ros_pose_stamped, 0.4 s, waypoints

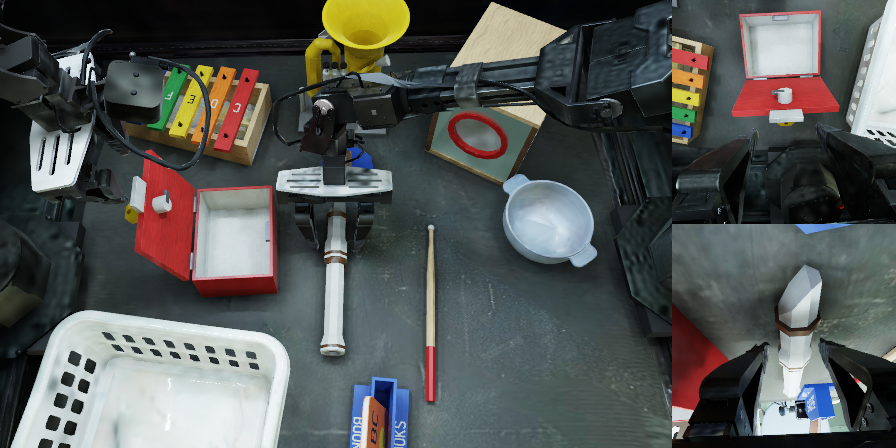R 50 17 20, -42 -1 -91, -5 -100 3, 47. L 52 253 219, 2 -27 -96, -100 -4 -1, 55. Camera -296 21 770, 45 -1 -89, -2 -100 -1
right_pose: {position: {x: 0.0502, y: 0.0171, z: 0.0196}, orientation: {x: 0.977, y: -0.028, z: -0.213, w: 0.010}}
right_gripper: {position: 0.0472}
left_pose: {position: {x: 0.0520, y: 0.2526, z: 0.2194}, orientation: {x: 0.715, y: -0.686, z: 0.100, w: 0.090}}
left_gripper: {position: 0.0548}

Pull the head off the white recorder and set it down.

right_pose: {position: {x: 0.0502, y: 0.0170, z: 0.0193}, orientation: {x: 0.976, y: -0.029, z: -0.214, w: 0.012}}
right_gripper: {position: 0.0030}
left_pose: {position: {x: 0.0523, y: 0.2526, z: 0.2194}, orientation: {x: 0.715, y: -0.686, z: 0.100, w: 0.090}}
left_gripper: {position: 0.0558}
